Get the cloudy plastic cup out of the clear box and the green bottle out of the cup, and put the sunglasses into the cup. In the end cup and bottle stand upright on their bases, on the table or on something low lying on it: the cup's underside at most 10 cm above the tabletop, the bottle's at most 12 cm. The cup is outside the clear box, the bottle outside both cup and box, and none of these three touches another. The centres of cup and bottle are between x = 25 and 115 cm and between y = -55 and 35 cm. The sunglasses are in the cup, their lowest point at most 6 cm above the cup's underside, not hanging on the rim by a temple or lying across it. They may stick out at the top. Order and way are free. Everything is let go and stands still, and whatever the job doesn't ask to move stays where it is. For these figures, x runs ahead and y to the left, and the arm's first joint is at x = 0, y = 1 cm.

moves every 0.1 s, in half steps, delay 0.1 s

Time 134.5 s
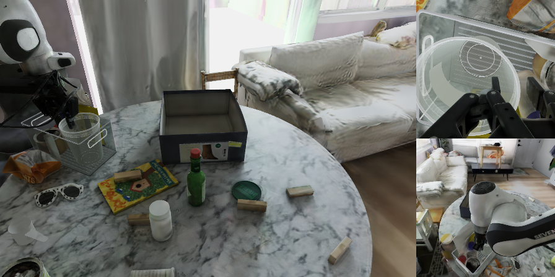C536 R398618427510599498403510523038e380495323

hold
hold
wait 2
R500502500498502500462
R500502500498502500462
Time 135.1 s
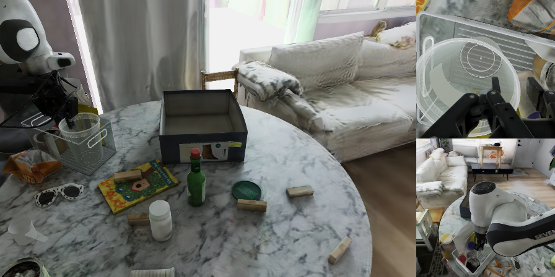C536 R398617426510599498403510523038e379495323

R500502500498500500464
R500502500498500500474
R500502500498500500483
R500502500498500501492
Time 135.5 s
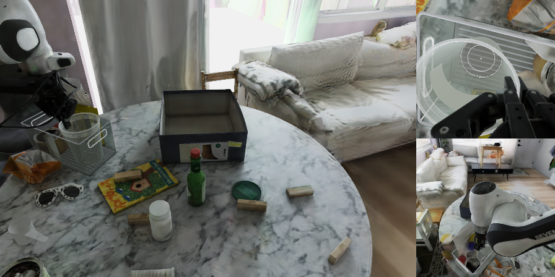C536 R398617426510599498403510524006e379495323

hold
hold
hold
hold
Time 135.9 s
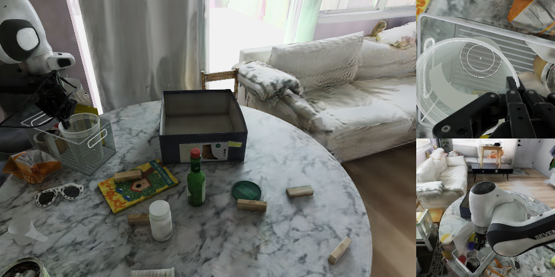C536 R398617426510599498403511524004e379495323

R499500504
R499502506
R499502506
R499454506
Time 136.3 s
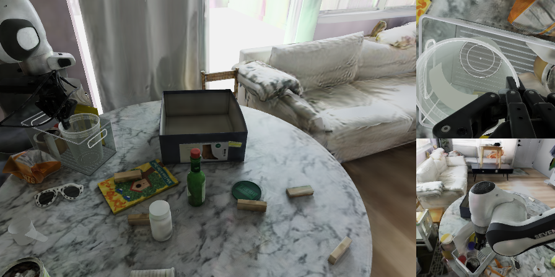C536 R398617426510599497403511524004e379495323

R499406506
R497362503
R492332498
R489318493
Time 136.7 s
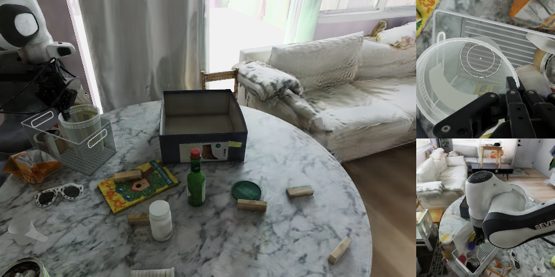C536 R399608428511599496404512525004e379493321

R488320489
R504352458503506503497
R520384429503514503497
R534436407501520502497
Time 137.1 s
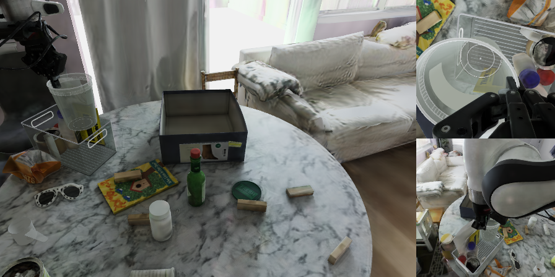C536 R399585427511599497404512526004e376488314

R541476395501522502497
R541504389501526502497
R523512409501520502497
R522514413503522503497
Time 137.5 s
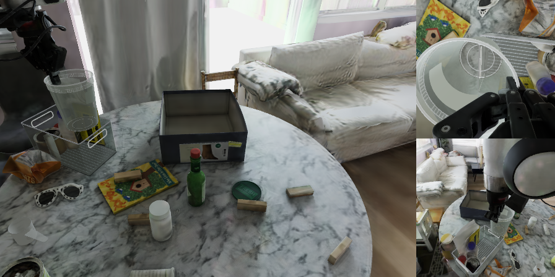C536 R406577416511599494407512535004e375484305

R522512413508524502497
R530512406508526500497
R522508421508522500497
R523506417508522500497
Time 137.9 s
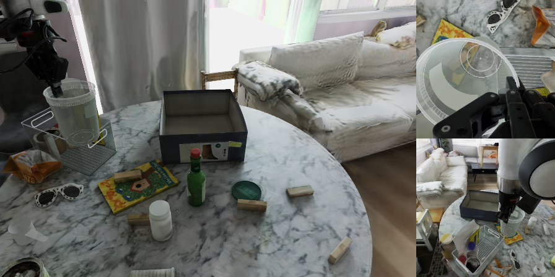C536 R412580404509599491412512545004e374481298

R524508415510524501497
R530512406510526501497
R524510421510522501497
R523510419508522500497
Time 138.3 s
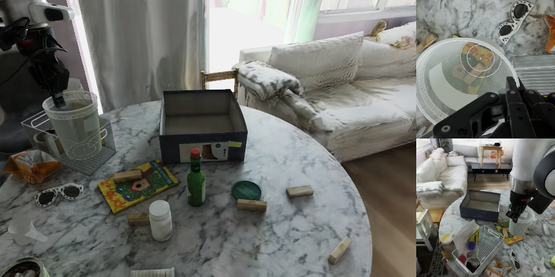C536 R417581395509599490416512553004e372480293

R523510417509524498497
R527512410509526498497
R521510425509522498497
R524510421509522498497
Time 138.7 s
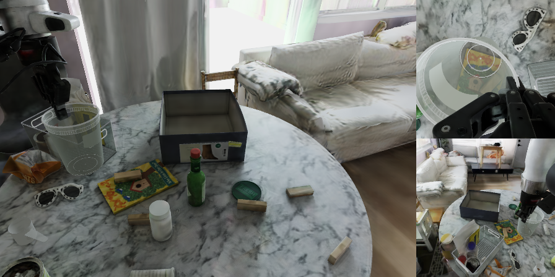C536 R423584383508599489423513562004e371478286

R525510418509524498497
R531514411509526498497
R523510425509520498497
R524516423509522498497
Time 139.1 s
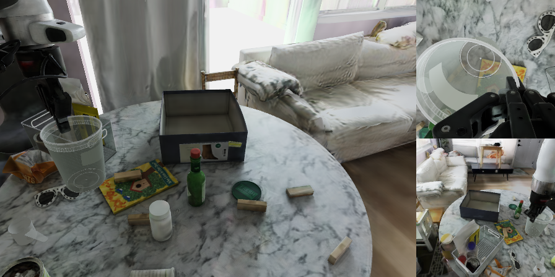C536 R429585372506599489430513570004e369478281

R524520421509524496497
R530526415509528496497
R522522429509522496497
R518538438507518496497
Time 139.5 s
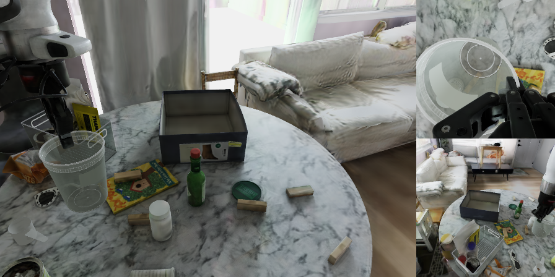C536 R434588362505599489438512578004e368477277

R514556446507514496497
R514574446505514495497
R511562455505510495497
R510572469503506495497
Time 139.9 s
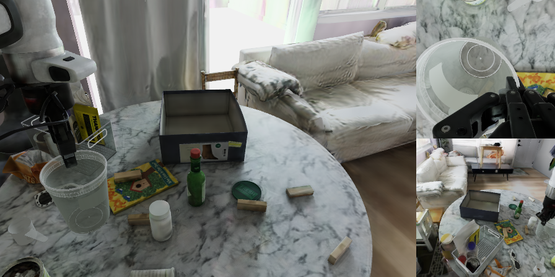C536 R436594356503599490443511582004e368477276

R506576483504504493497
R505582489503502495497
R502580490503502495497
R504558491
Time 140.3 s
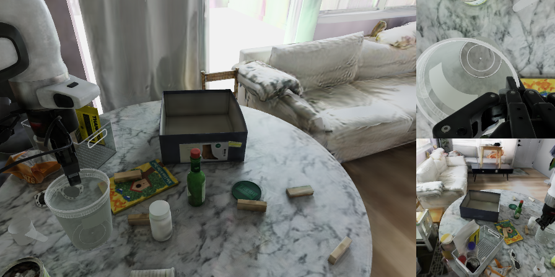C536 R437605353504599490445510583004e370477279

R506548491503502495497
R506538491503502495497
R504534491503502495497
R505530489503502495497
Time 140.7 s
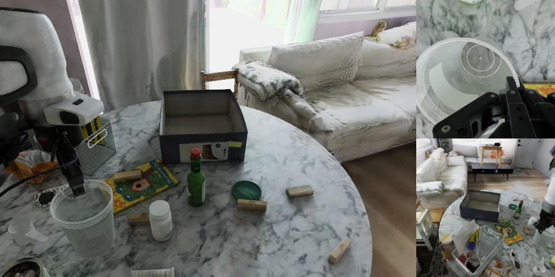C536 R437612353503599490445510583004e373478283

R504528491503502495497
R504526491503500495497
R502526490
R502526490
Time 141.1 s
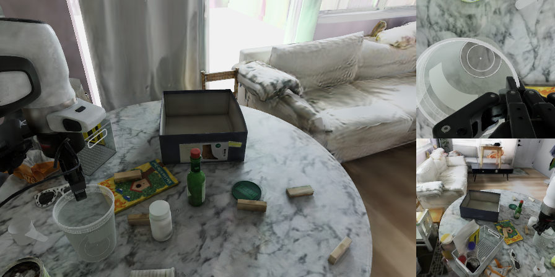C536 R437615353504599490445510583004e375478285

R503524488
R503518488
R503512488503502495497
R502508490503502495497
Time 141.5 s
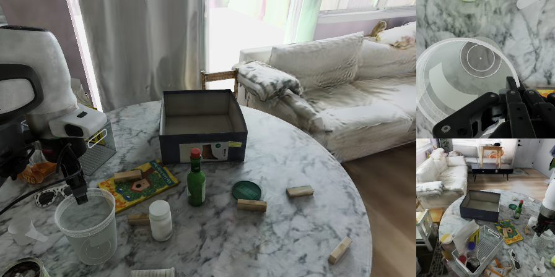C536 R437618353504599490445510583004e376479287

R502506490503502495497
R502504490503502495497
R502504490503502495497
R501504490
